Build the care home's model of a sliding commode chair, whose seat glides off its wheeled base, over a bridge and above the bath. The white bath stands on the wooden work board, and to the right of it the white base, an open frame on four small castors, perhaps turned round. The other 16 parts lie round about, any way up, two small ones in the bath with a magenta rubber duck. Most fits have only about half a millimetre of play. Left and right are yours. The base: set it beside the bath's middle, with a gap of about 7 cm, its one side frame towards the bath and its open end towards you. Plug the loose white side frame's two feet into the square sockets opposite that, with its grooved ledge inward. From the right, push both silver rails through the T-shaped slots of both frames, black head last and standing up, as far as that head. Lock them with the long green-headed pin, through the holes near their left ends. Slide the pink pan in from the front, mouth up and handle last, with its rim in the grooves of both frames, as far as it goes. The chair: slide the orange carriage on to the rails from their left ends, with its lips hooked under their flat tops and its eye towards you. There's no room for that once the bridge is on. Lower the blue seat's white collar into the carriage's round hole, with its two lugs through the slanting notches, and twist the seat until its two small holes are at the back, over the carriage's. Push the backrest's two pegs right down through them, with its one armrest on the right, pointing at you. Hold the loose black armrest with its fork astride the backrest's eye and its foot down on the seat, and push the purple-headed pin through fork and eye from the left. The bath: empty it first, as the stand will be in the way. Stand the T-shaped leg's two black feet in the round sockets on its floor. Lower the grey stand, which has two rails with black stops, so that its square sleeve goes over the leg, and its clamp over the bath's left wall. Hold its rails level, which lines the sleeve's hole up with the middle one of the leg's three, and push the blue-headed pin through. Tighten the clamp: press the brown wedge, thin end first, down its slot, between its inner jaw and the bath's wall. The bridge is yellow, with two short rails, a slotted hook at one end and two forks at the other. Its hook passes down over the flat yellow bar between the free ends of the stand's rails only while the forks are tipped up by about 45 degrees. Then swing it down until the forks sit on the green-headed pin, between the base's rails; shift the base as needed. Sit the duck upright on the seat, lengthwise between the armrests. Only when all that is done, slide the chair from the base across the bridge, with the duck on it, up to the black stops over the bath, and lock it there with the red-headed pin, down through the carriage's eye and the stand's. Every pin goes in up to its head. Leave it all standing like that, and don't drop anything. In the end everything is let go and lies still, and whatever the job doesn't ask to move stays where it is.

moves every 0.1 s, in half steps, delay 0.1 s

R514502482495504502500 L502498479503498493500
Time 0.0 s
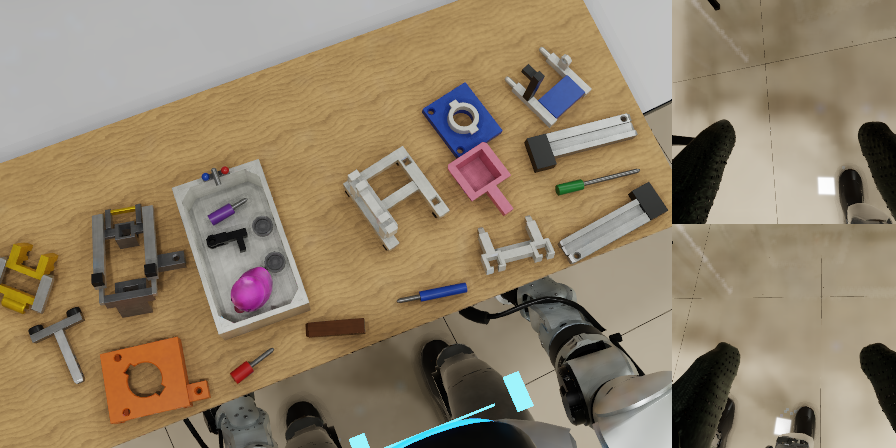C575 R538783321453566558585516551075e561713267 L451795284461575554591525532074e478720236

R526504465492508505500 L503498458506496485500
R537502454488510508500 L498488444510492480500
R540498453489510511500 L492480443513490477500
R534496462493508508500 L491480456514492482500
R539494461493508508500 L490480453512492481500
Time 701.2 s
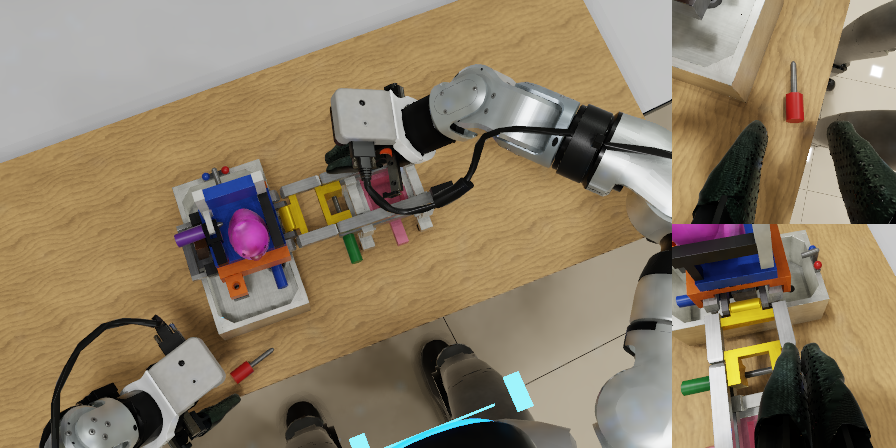C575 R492708322425565488486503599000e564667302 L465725271548580536560500420035e445686209

L497508497
L497508497
L499508497
L499508497
L499508497
L497510497
L497508497
L497508497
L499508497
L506520502
L513530505498496499500
L514534503
L513530501
L510526502
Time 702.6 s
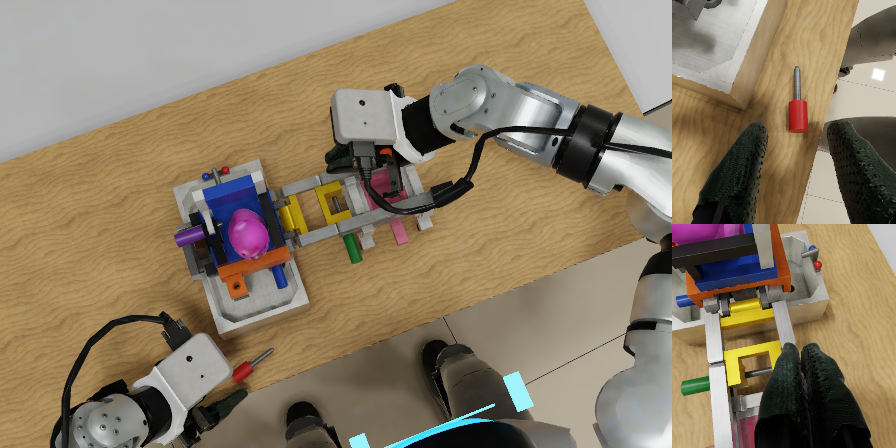C575 R492708322425565488486503599000e564667302 L467728272548580537561500421035e445688210

L511524500
L511524500
L507520498
L507518498
L507518498
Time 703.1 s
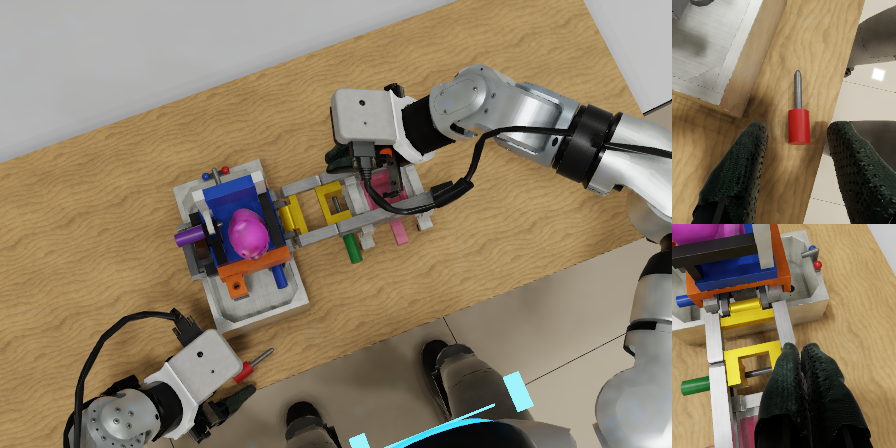C575 R492708322425565488486503599000e564667302 L469731273548580537561500421035e445690212

L506518500
L506518500
L504516500
L501512496
L500510496
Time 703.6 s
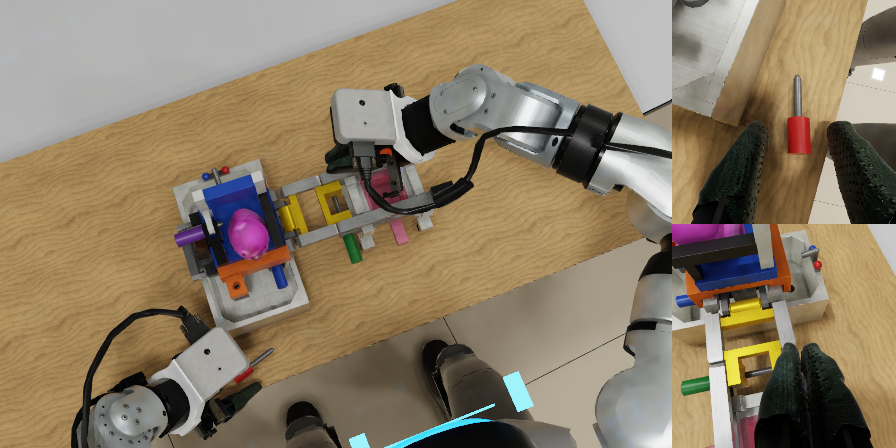C575 R492708322425565488486503599000e564667302 L470732274548580537561500421035e445691213

L500508496
L500508496
L500508496
L500508496
L500508496
L499506497
L501504498
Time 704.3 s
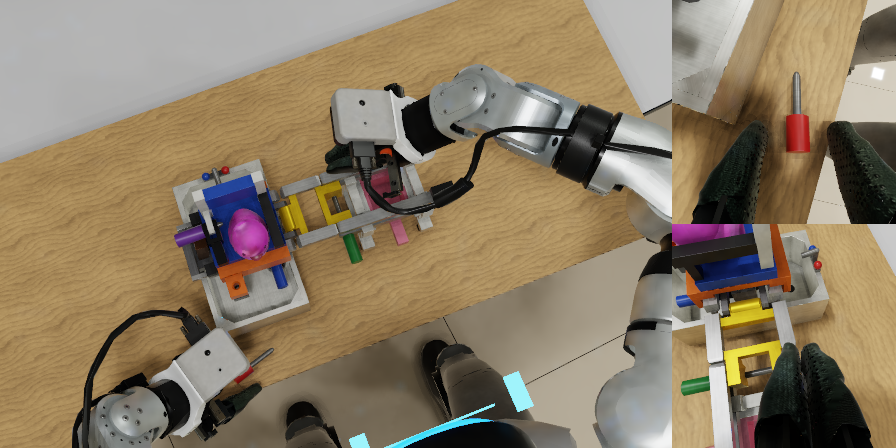C575 R492708322425565488486503599000e564667302 L470733274548580537561500421035e445691212

L501504498
L501504498
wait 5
L500500500500500500464
L500500500500500500464
L500500500500500500479
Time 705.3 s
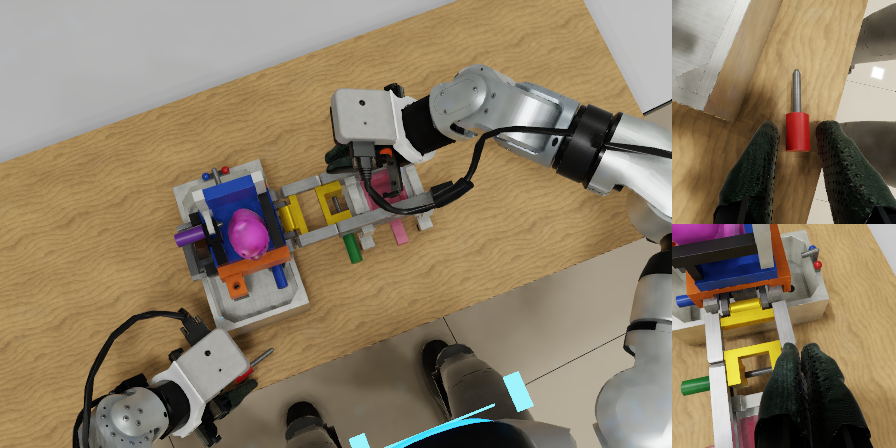C575 R492708322425565488486503599000e564667302 L470734274547580536561500421017e445691212

L500500500500500500487
L500500500500500500488
L500500500500500500488
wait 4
L501480503503502503490
L500458504505502504490
L502454507518512509490
L500460511528518515490
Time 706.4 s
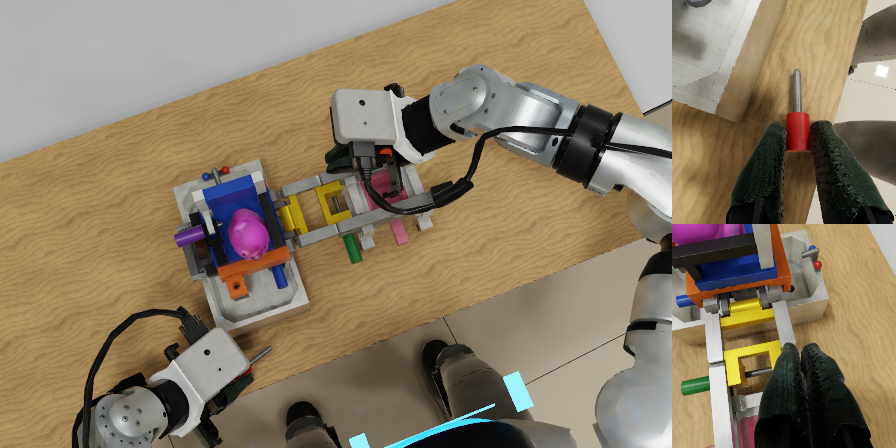C575 R492708322425565488486503599000e564667302 L470730274546580538561503421013e445690212

L500468511535524520490
L498466516538526523490
L498466516539528526490
L500466517539528526490
L501468515537528525490
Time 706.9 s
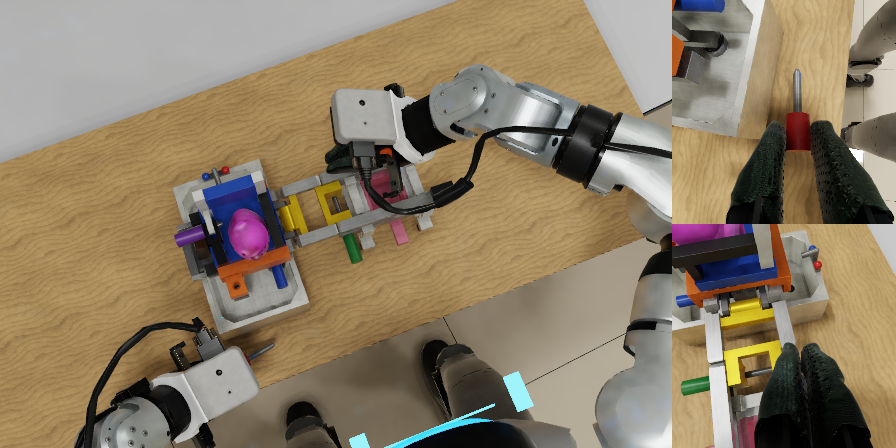C575 R492708322425565488486503599000e564667302 L470724275543577548544528415013e446689208

L500466517536528525490
L501468515536530525490
L501470515534530524490
L499472514531528525490
L499472514530528527490
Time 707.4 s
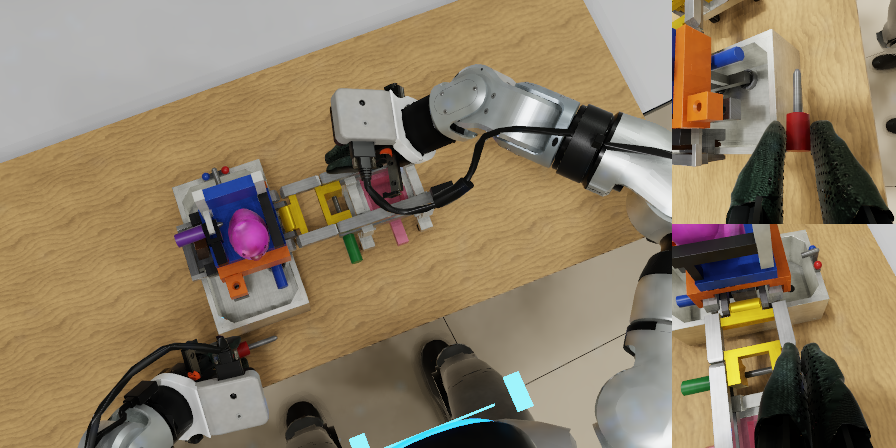C575 R492708322425565488486503599000e564667302 L470718278541571558518555419013e447689206

L499470514530528527490
L498470516530528527490
L500472517528528526490
L500472517528528526490
L501474515526528527490
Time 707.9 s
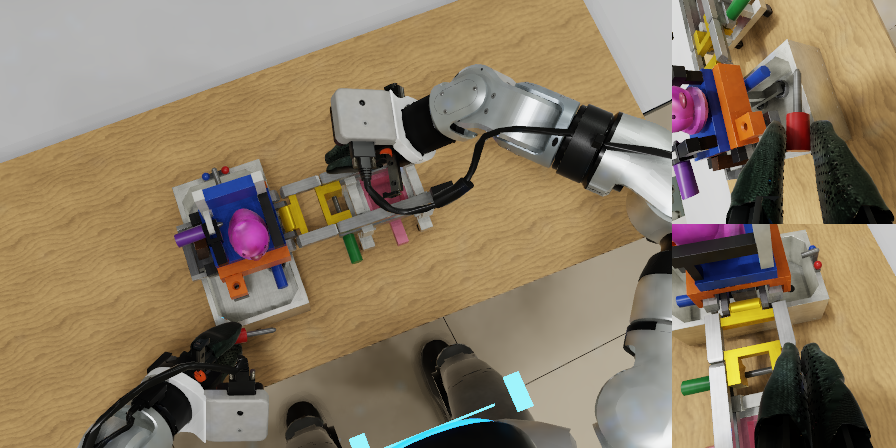C575 R492708322425565488486503599000e564667302 L470712282540565564489573432013e447689207

L499476513523528528490
L501476513523528530490
L501478513521528530490
L501480513520528531490
L499480513518528531490
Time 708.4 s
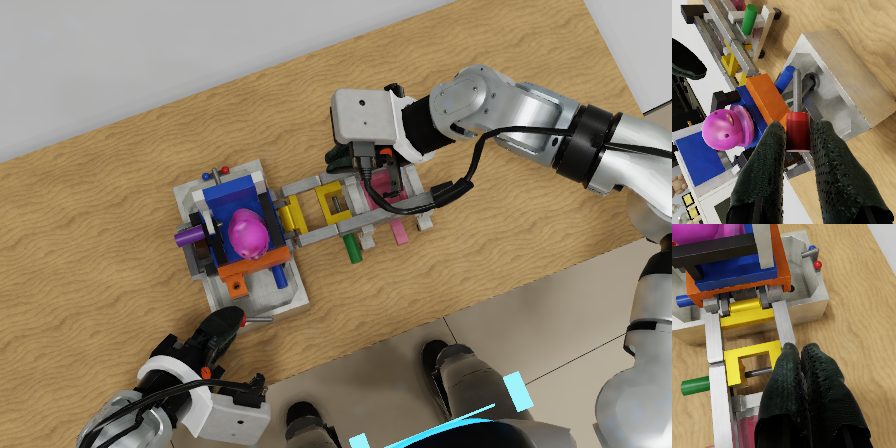C575 R492708322425565488486503599000e564667302 L470707285540562567459578452013e445687211

L499482513517528533490
L499482513517528533490
L500484511516526532490
L498486510515526534490
L498486510512524535490
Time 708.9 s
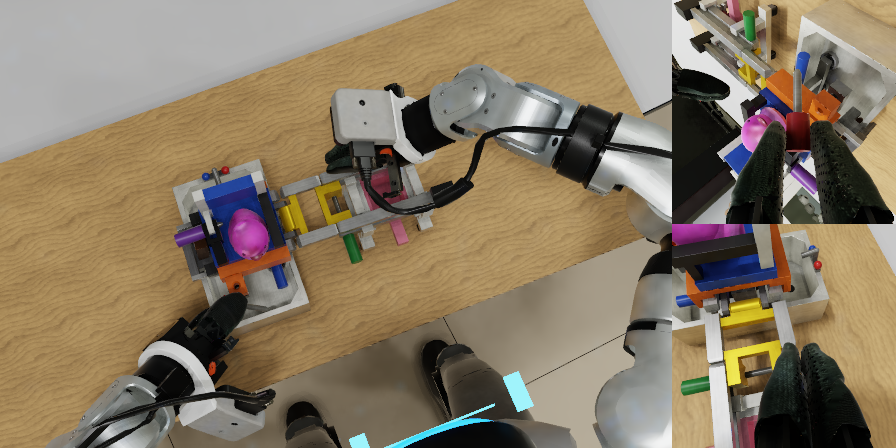C575 R492708322425565488486503599000e564667302 L471702288539562568432569476013e442683216

L498488512512524535490
L498490510510522536490
L498494510510522536490
L496496509509522538490
L496496509509522538490
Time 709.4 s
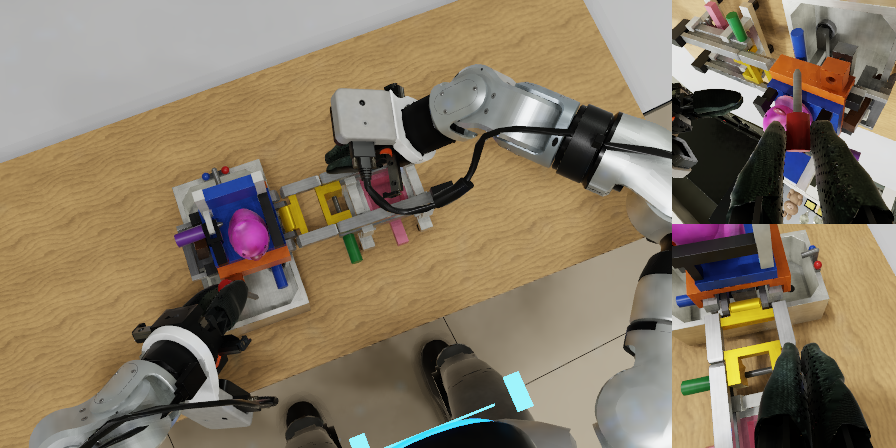C575 R492708322425565488486503599000e564667302 L471699291533565568412548497013e440679222

L497498507506520539490
L497500507506516541490
L497502507506516541490
L498504506506516541490
L498510506502512533490
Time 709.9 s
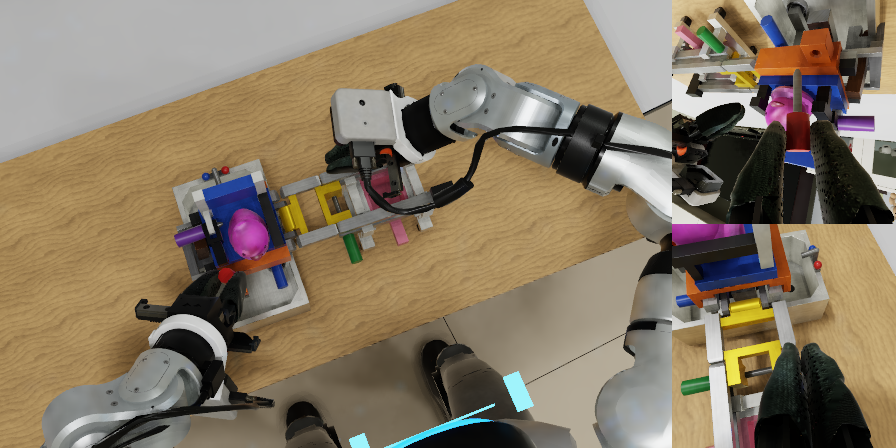C575 R492708322425565488486503599000e564667302 L470697293522569569403518514013e440678228

L498514506501508526490
L497516507501506520490
L498510506502504511490
L499502504502502505490
hold
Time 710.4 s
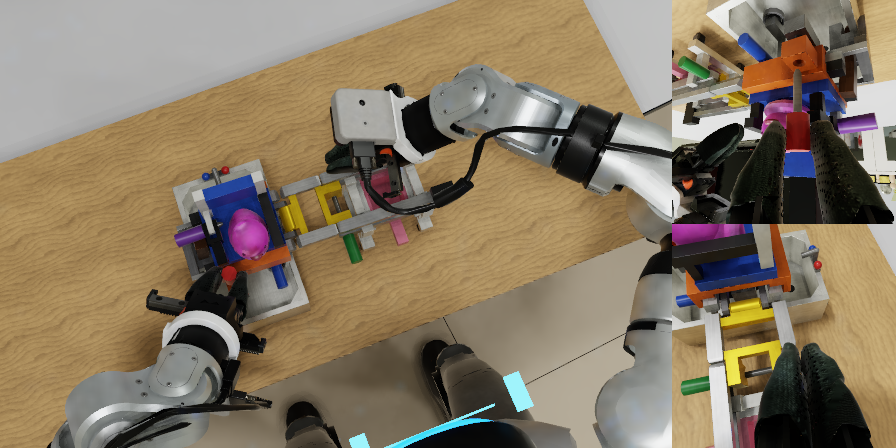C575 R492708322425565488486503599000e564667302 L470700294515571568402502520013e440678232

L499496502
L499496502
L499496502
L501496503
L501496503
L499496502
L501496503
L499496502
L499496502
L499496502
L500500500
L500502500
L500502500
L501500503
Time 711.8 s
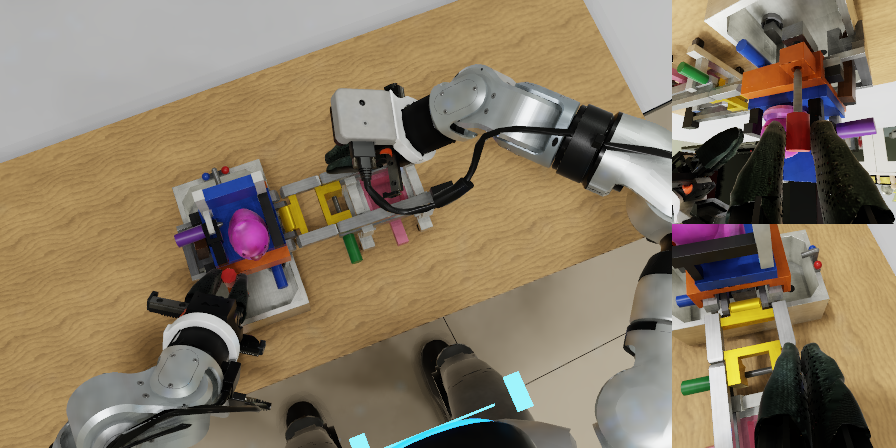C575 R492708322425565488486503599000e564667302 L470701293515572568402501521013e440679232

hold
L500496504
L499496502
L499496502
L499496502
L499496502
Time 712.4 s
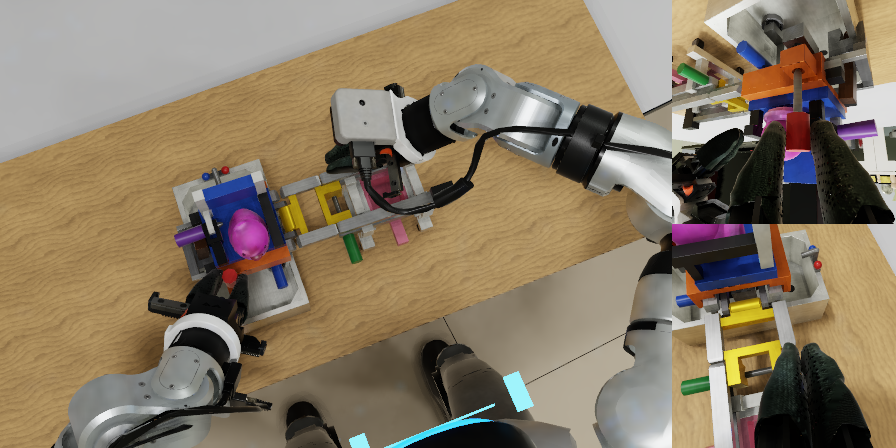C575 R492708322425565488486503599000e564667302 L470701293515571568402501521013e440679231

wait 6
L499500502
L499504502
L500506500
L502508501
L502508501
L502506501
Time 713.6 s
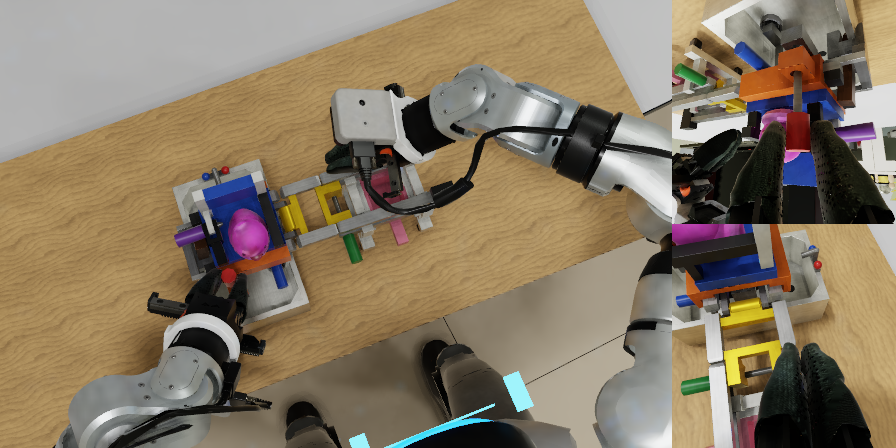C575 R492708322425565488486503599000e564667302 L470702294515571569402501520013e440680231

hold
hold
hold
L501508498
L501516498
L500520500
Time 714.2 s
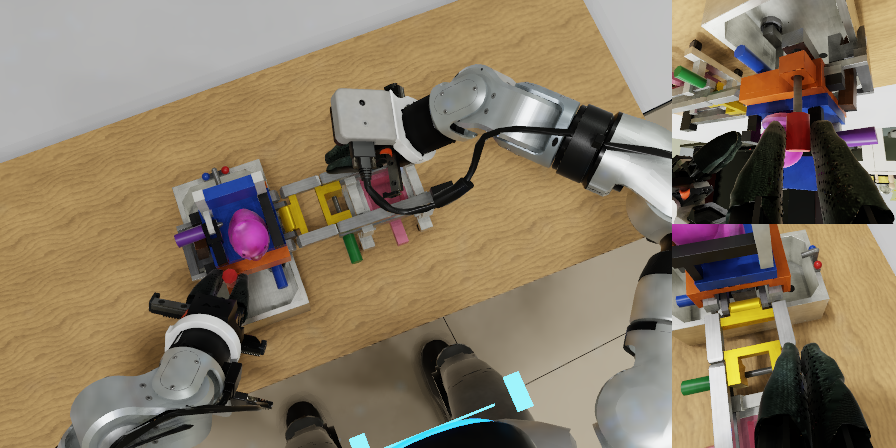C575 R492708322425565488486503599000e564667302 L470703294515571569402502520013e440681231

L500520500
L500512500
L500510500
L500512500
L500512500
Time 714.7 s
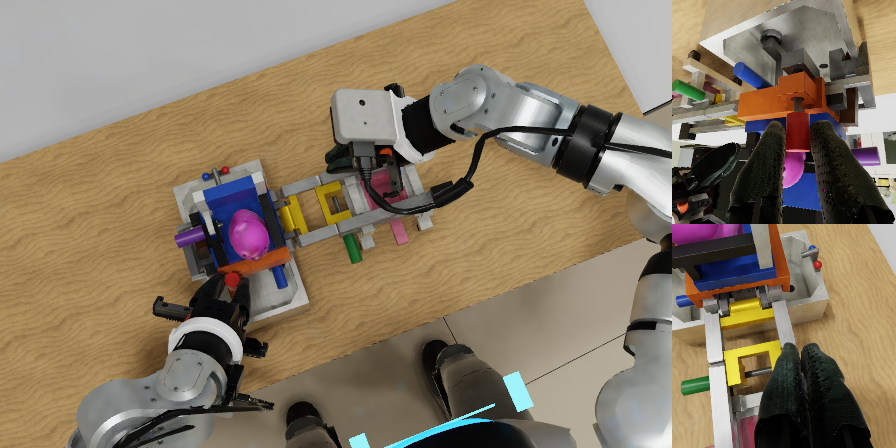C575 R492708322425565488486503599000e564667302 L470707294515571569402502520013e441684230

L500508500499500502490
L500508500
L501510498
L503510499
L503506499
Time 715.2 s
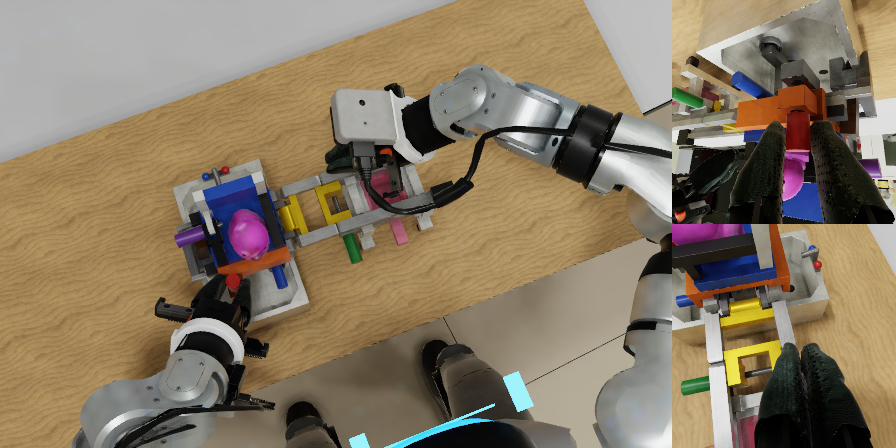C575 R492708322425565488486503599000e564667302 L470709294515571569402502519013e441686230

L501504498
hold
hold
R500500500500500500540 L501502498499500502527
R500500500500500500540 L501502498499500502527
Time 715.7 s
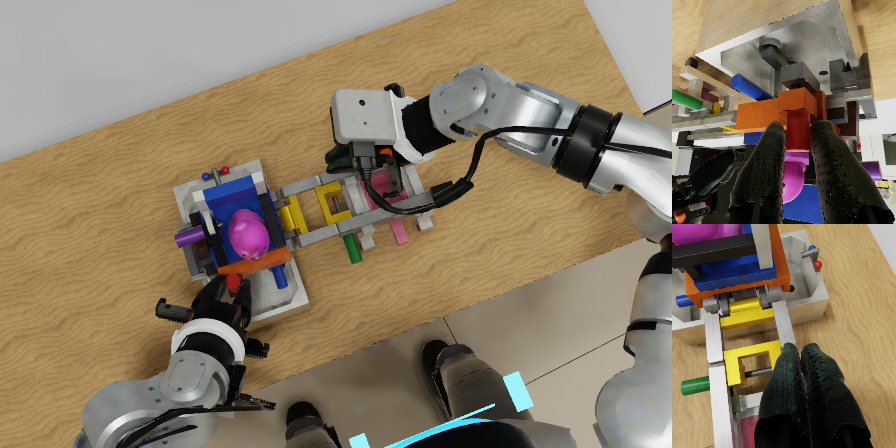C575 R492708322425565488486503599006e564667302 L470709294515571569402501520016e441686230

R500500500500500500529 L503502499499502502521
R500500500500500500509
hold
hold
hold
hold
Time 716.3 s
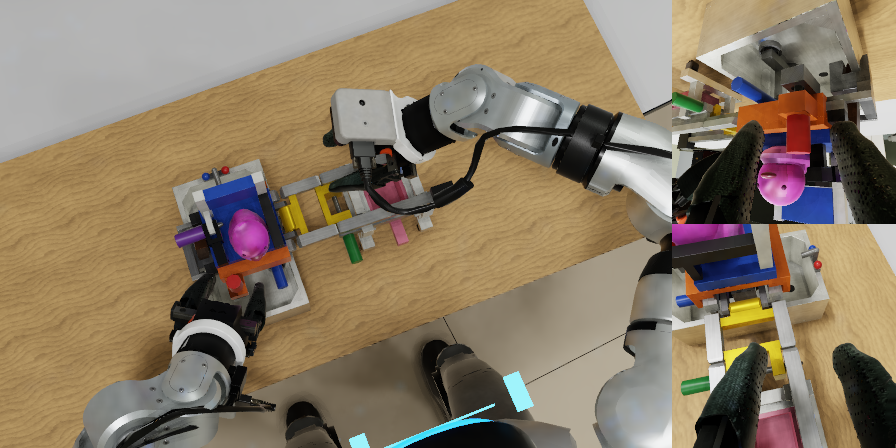C575 R492708322425565488486503599040e564667302 L470710293515571569402501520039e441686230

hold
L498492493
L497484486501500498500
L495476479
L498474478
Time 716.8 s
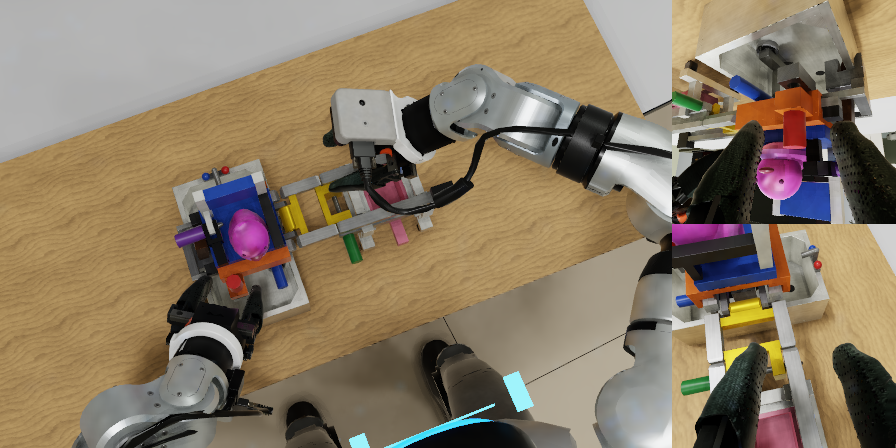C575 R492708322425565488486503599040e564667302 L470708292514571569402500520039e441685229

L499472480500500489500
L500472483499502480500
L505478487500504468500
L507480492500504461500
L512482496500504457500
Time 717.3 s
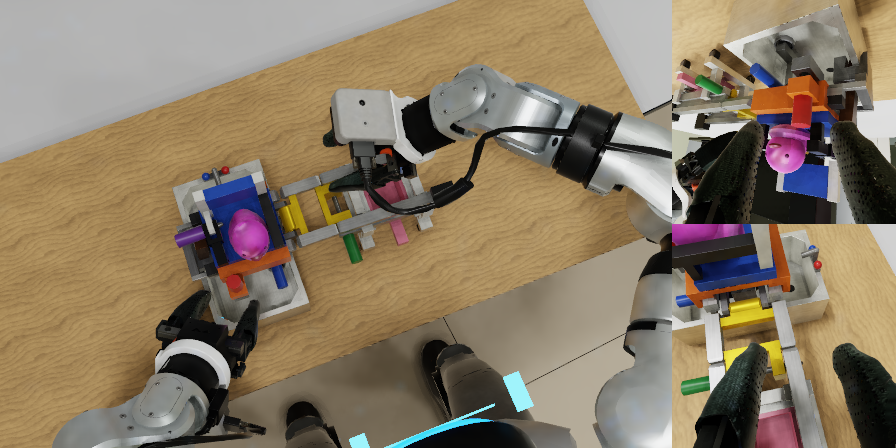C575 R492708322425565488486503599040e564667302 L470704288525570567403513522039e441683224

L512480496500504455500
L513482494499504452500
L511482494499504452500
L510480495498504454500
L510480495498504454500e506514490
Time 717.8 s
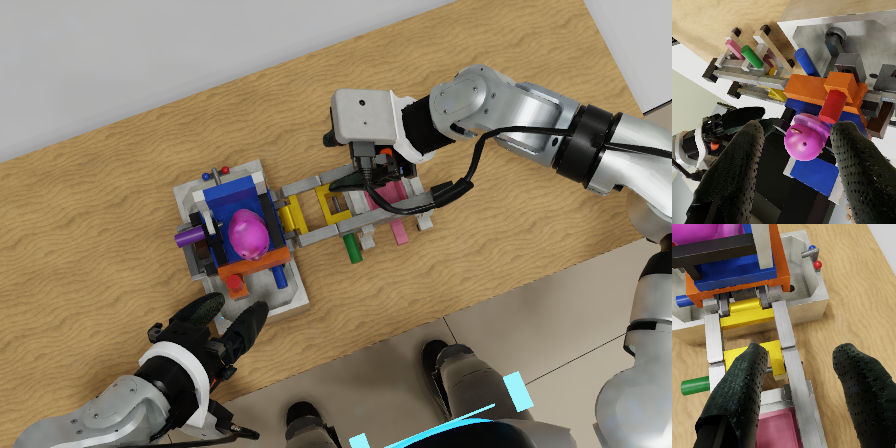C575 R492708322425565488486503599040e564667302 L473701287548558566414544525039e442690223

L508480495499504452500e505512487
L506482496499502452500
L503478497501500453500
L501480496498500454500
L502478494499502452500
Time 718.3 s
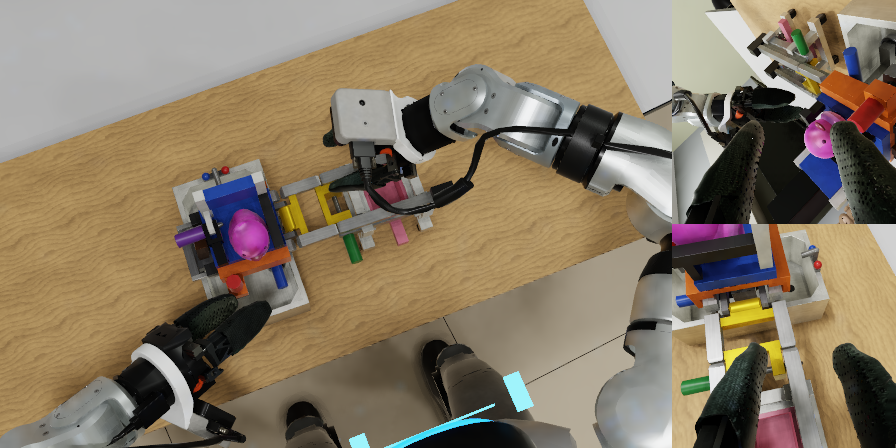C575 R492708322425565488486503599040e564667302 L475697286566538564434571526039e444694221

L502474494502502451500
L502476494502502451500e507508488
L500474496502500451500e504504484
L494480500498498454500
L494476500499498452500
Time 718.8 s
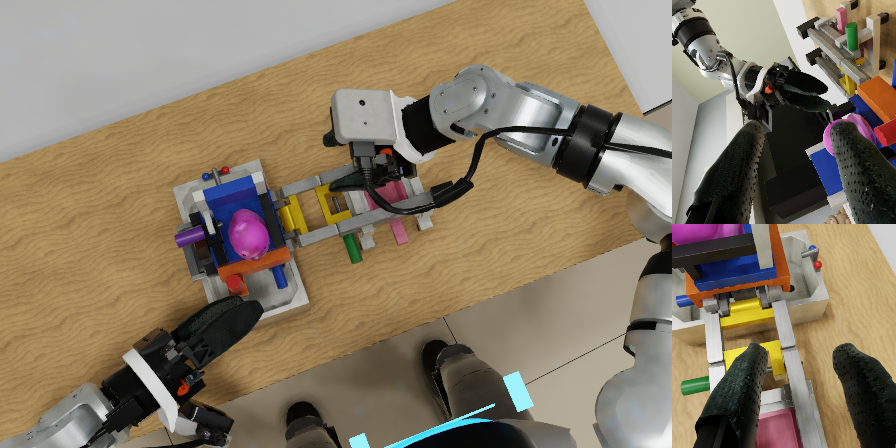C575 R492708322425565488486503599040e564667302 L475693286576513564463589526039e446697220

L494474500500498451500
L492474499500498451500
L489474500500496451500
L487476499500496451500
L485476501501496449500
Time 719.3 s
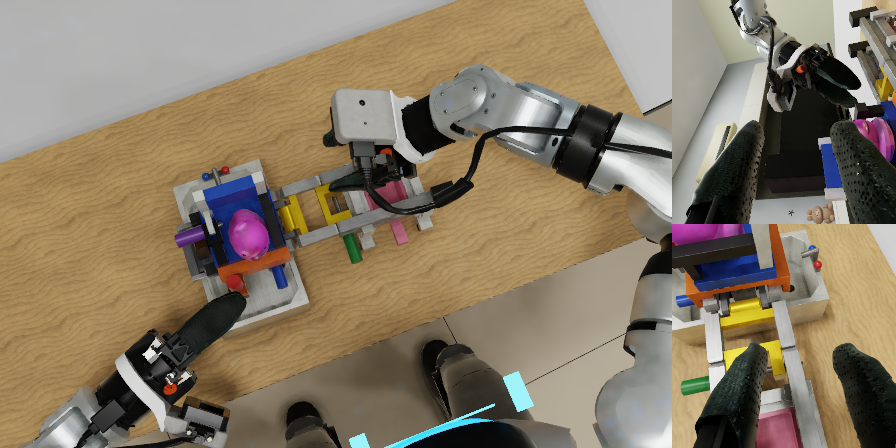C575 R492708322425565488486503599040e564667302 L474689286574488566494597524039e448700219

L482476502500496451500e505504487
L480478503500494451500e506502485
L480480503499492452500
L477480504500492451500
L474480505498492450500
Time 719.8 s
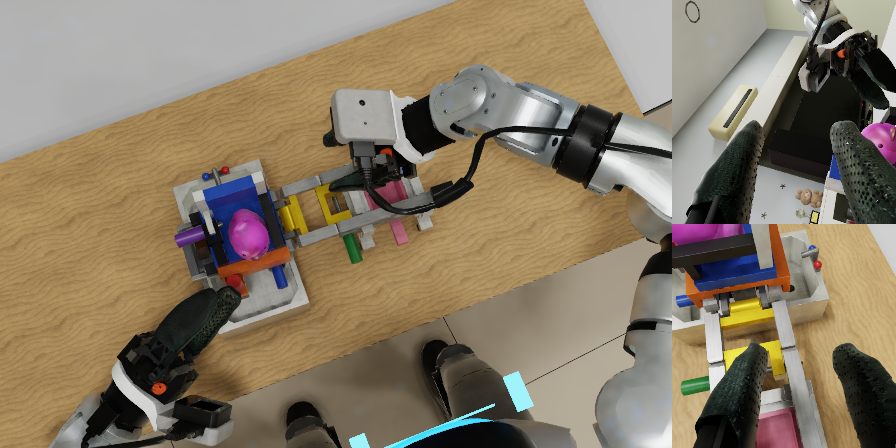C575 R492708322425565488486503599040e564667302 L470686287562464570527593524039e450703216

L473482504497492452500
L470486505495490451500
L472486506495490451500
L472486506495490451500
L470490505495490453500
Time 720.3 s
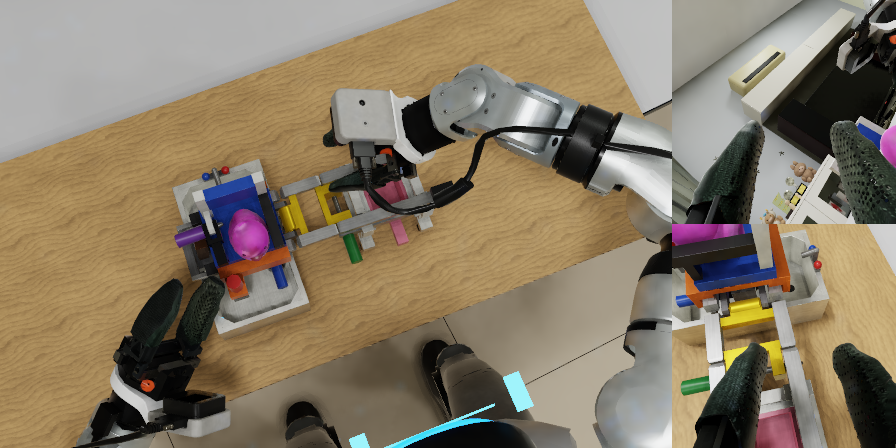C575 R492708322425565488486503599040e564667302 L464683289541449575555580524039e453705214

L469492507495490453500
L467496507492490454500
L467496507490488453500
L467500508488488453500
L469502509488488453500
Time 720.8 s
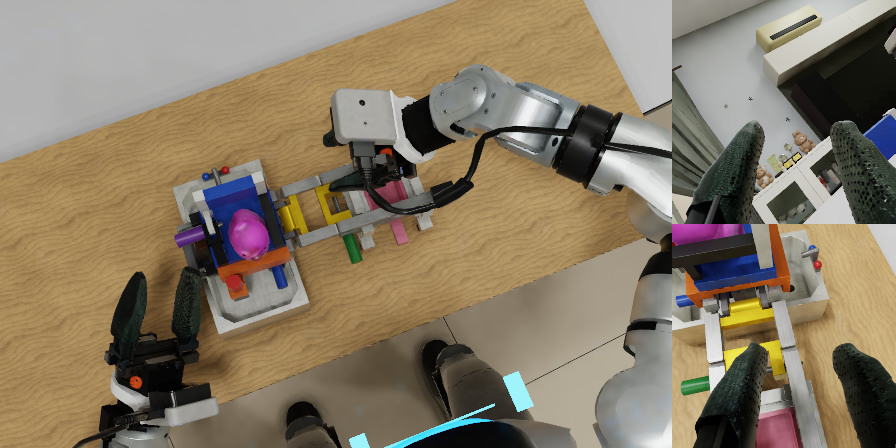C575 R492708322425565488486503599040e564667302 L457683291516444581576560526039e455706211

L469506509488488454500
L469510509485488456500
L470512510484488457500
L470514510482488459500
L473518509479488460500
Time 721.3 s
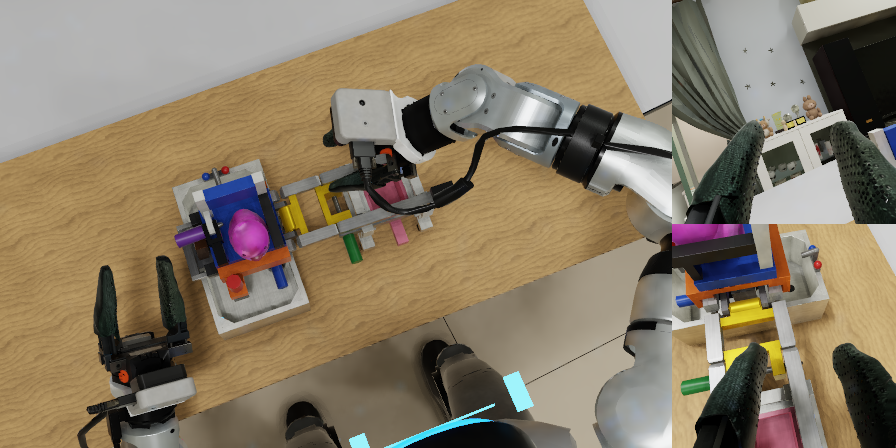C575 R492708322425565488486503599040e564667302 L449685294490452587588536530039e457705208

L473520509477490459500
L476522508477490461500
L476522508474490462500
L478524507471490465500
L481526505470490467500e491486496
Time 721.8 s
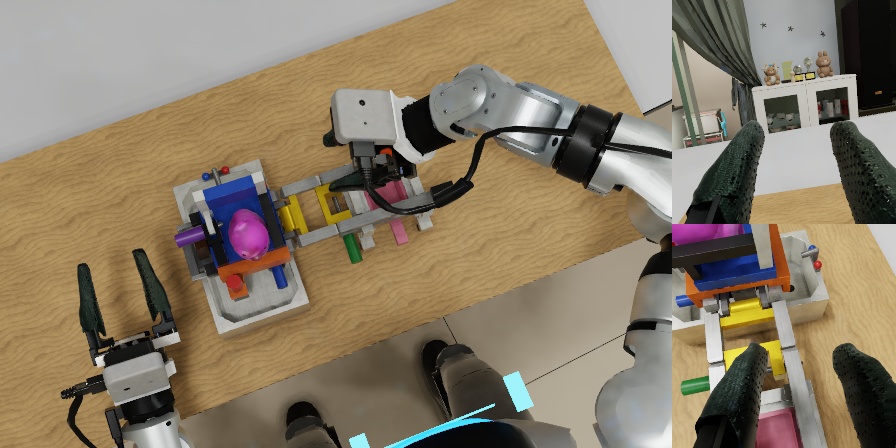C575 R492708322425565488486503599040e564667302 L442690296471474592593515534039e455703206

L484530502467490468500e490486498
L485530501467492468500
L489530500464494471500
L491528501463496473500
L496530499462498477500
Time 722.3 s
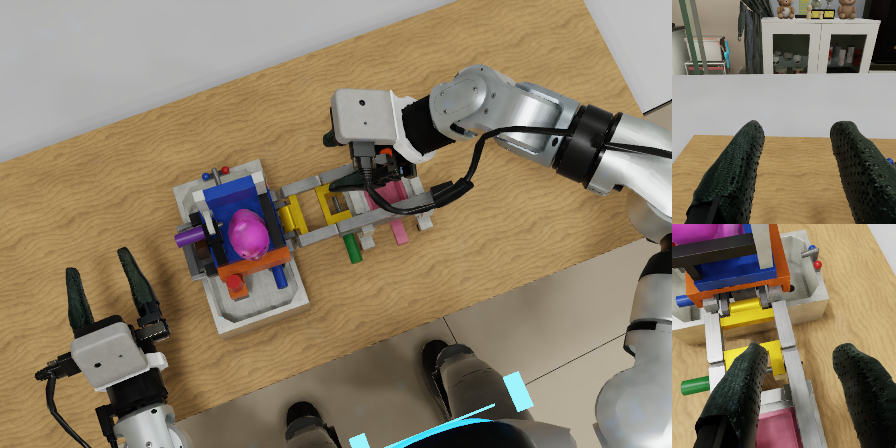C575 R492708322425565488486503599040e564667302 L438697297461506592592501539039e452698206

L498530495461498478500
L500520494473500485500
L502516494476502489500
L502516494476502491500
L500518494473502492500
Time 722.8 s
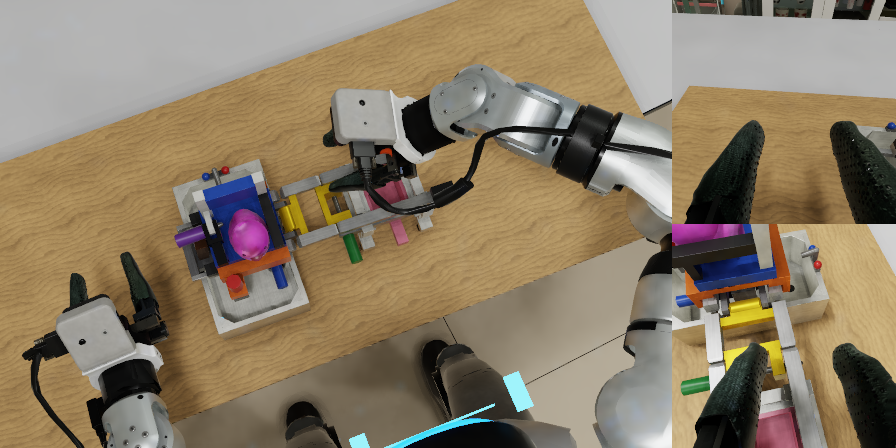C575 R492708322425565488486503599040e564667302 L438703296464532588592498539039e447691209

L499518491473502492500
L500518489473502492500
L502514490473502492500
L501512492481502495500
L501510492488500498500
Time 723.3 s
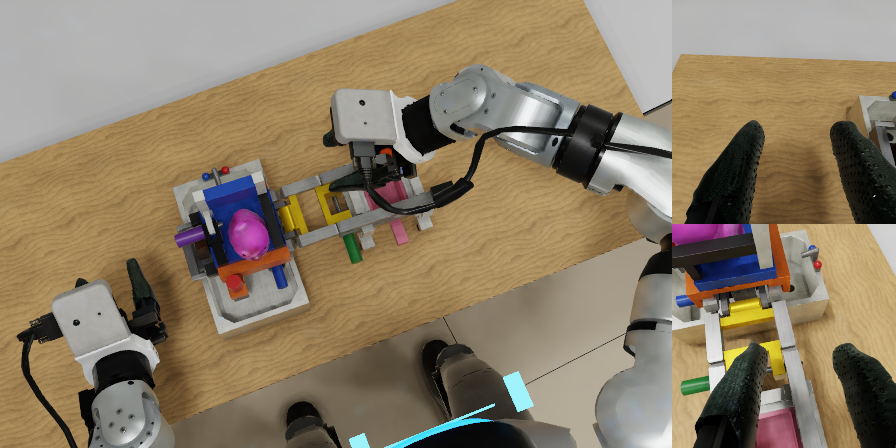C575 R492708322425565488486503599040e564667302 L439706295468550581593499537039e443685212

L498506495
L497500497
hold
L496498499
L496498499
L496498499
L496498499
hold
L496498499
L496498499
L496498499
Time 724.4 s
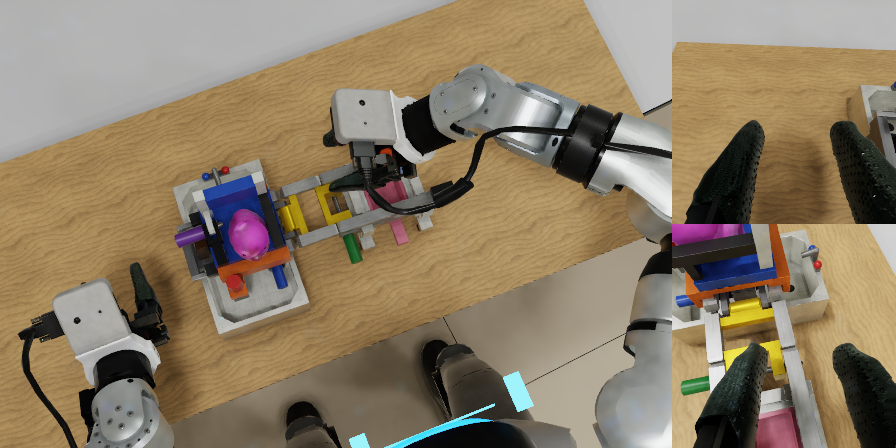C575 R492708322425565488486503599040e564667302 L439707294469553579593499537039e443683212

hold
hold
hold
R513488505
R526478510
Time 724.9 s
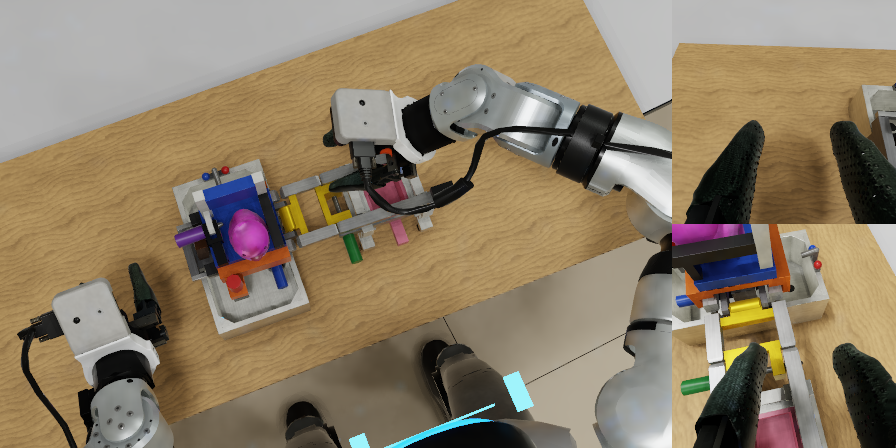C575 R492708322425566488487503599040e564667302 L439707294469553579593500537039e443683212

R545468517500502500500
R556462522503500499500
R539470515
R539474515
R551472522502500501500
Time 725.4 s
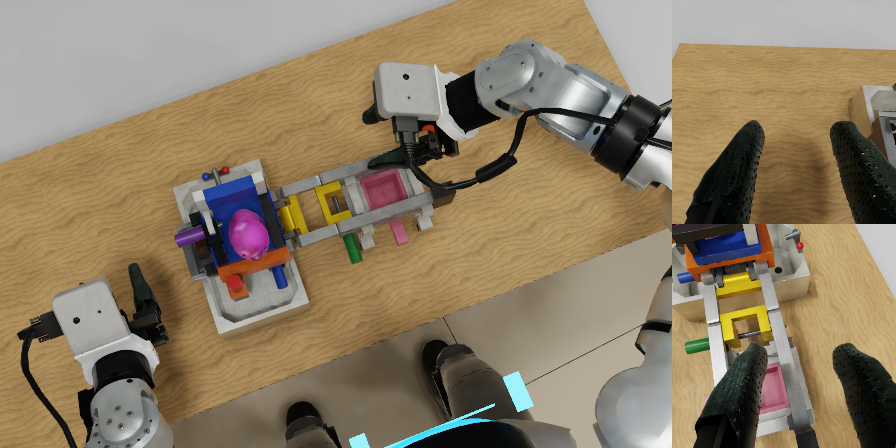C575 R502703326426567490488503599040e570663300 L439707294469553579593500537039e443683212

R564470529
R557476524
R546482520
R538488517
R533490515
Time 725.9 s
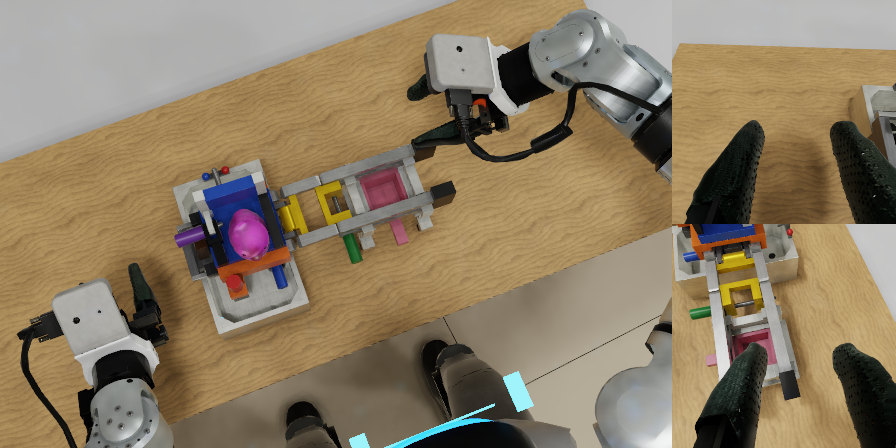C575 R514698331426567490488502599040e575661298 L439707294469553579593500537039e443683212

R525492512
R522494509499498502500
R520494508
R520494508
R519494507499500502500
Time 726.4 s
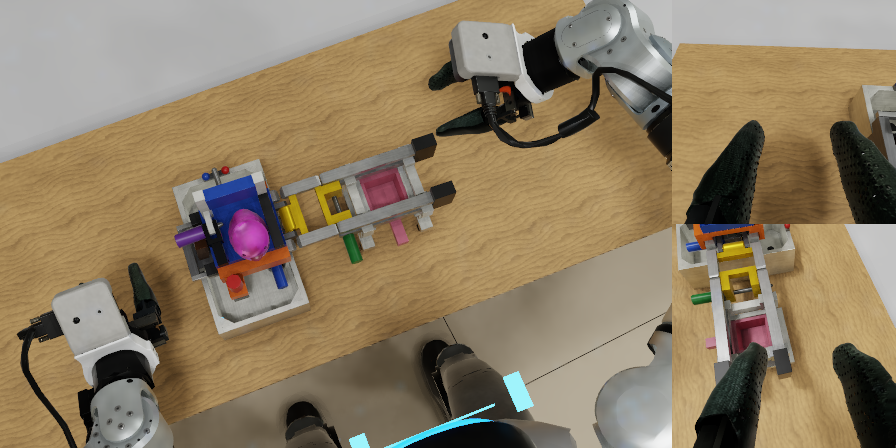C575 R519696333426566489487502599040e575661298 L439707294469553579593500537039e443683212

R519496507
R518496509499500502500
R513498505
R507498503
hold
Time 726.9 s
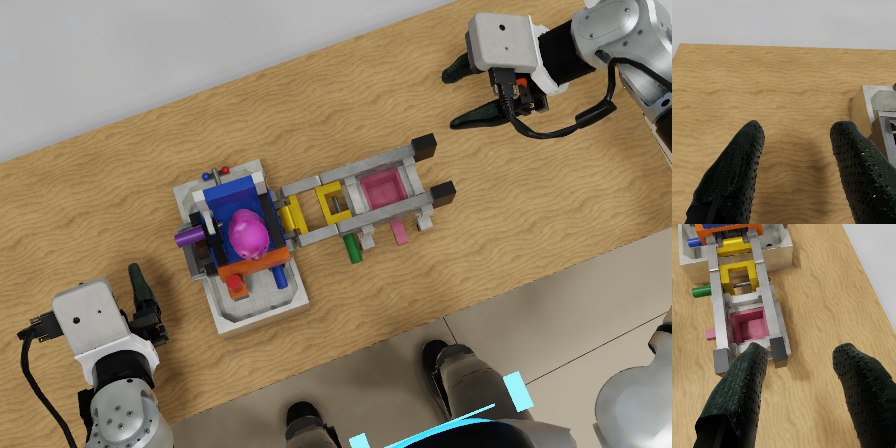C575 R522696334425566489486502599040e576661298 L439707294469553579593500537039e443683212

hold
hold
hold
hold
hold
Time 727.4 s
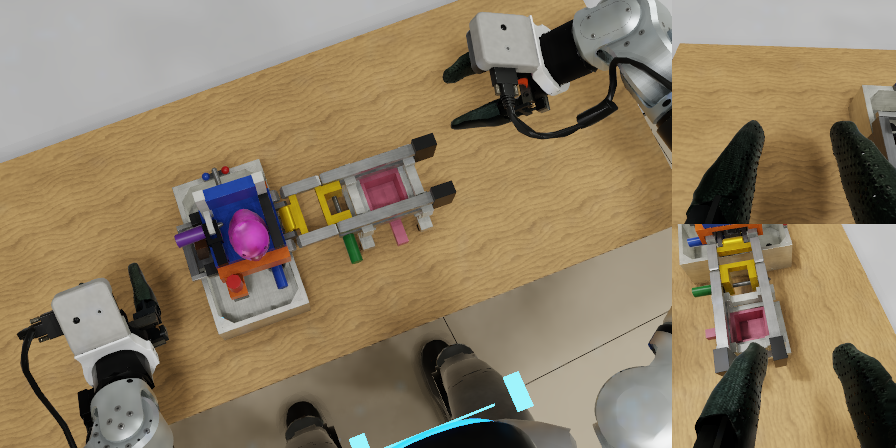C575 R522695334425566489487502599040e576661297 L439707294469553579593500537039e443683212

hold
hold
hold
hold
hold
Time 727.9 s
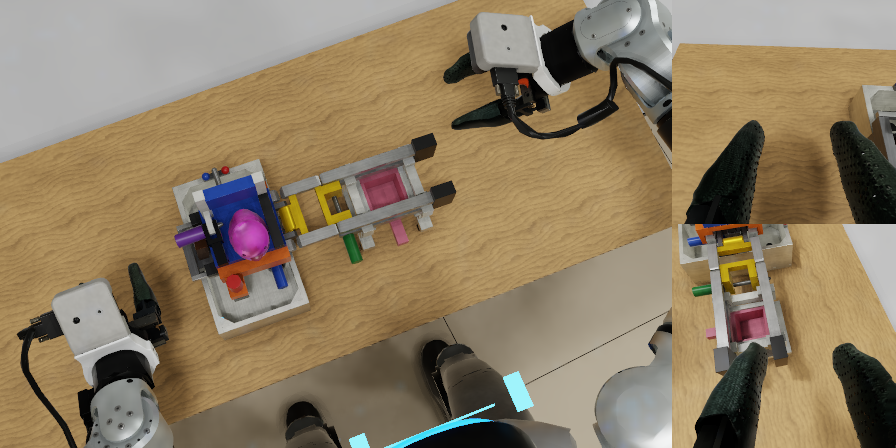C575 R522696334425566489487502599040e576661297 L439707294469553579593500537039e443683212

hold
hold
hold
hold
hold
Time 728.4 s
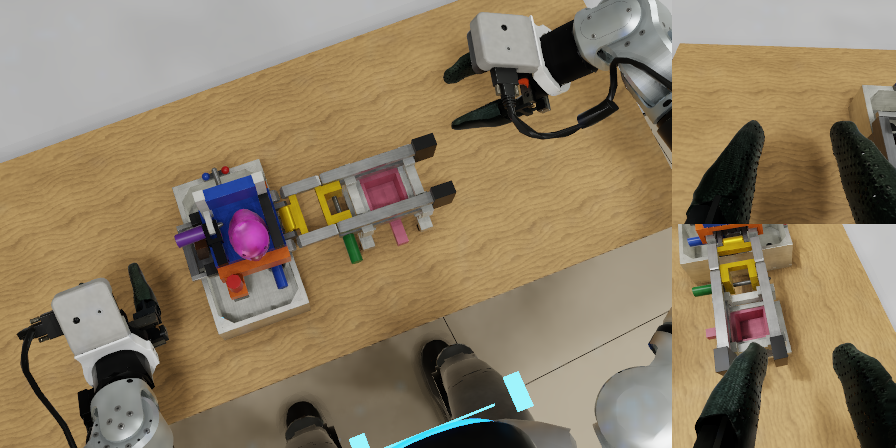C575 R522696334425566489487502599040e576661297 L439707294469553579593500537039e443683212

done
